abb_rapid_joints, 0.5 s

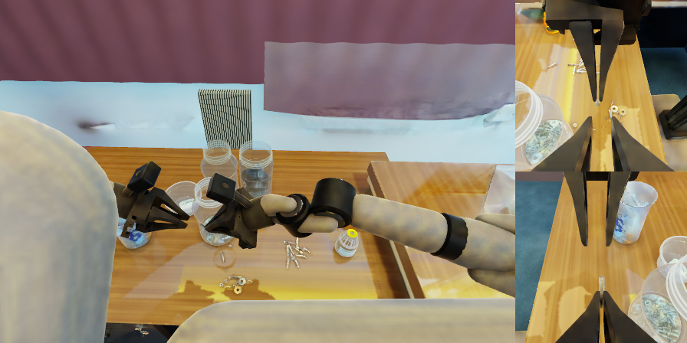R joints -25 38 -64 -128 21 32 -20, 344 151 182, 5 86 -50, 100 -6 -1, 3. L joints -44 88 -72 -105 40 -34 -60, 343 204 210, -5 -87 -50, -100 6 0, 15. Torso joints 640. Base. Camera 64 58 628, 70 0 -71, -1 -100 0
T_ROB_R: MoveAbsJ [-24.9,37.5,-63.8,-127.5,20.8,31.6,-19.6], vmax, fine, tool0;
T_ROB_R: g_MoveTo 2.7;
T_ROB_L: MoveAbsJ [-43.6,87.8,-71.6,-105.1,39.6,-33.6,-59.5], vmax, fine, tool0;
T_ROB_L: g_MoveTo 15.1;
Set_torso [640.0];
Set_base [0.0,0.0,0.0];

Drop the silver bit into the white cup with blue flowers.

T_ROB_R: g_MoveTo 0.0;
T_ROB_L: MoveAbsJ [-43.1,84.3,-72.4,-106.6,36.7,-31.3,-54.2], vmax, fine, tool0;
T_ROB_L: g_MoveTo 16.2;
Set_base [0.0,0.2,0.0];
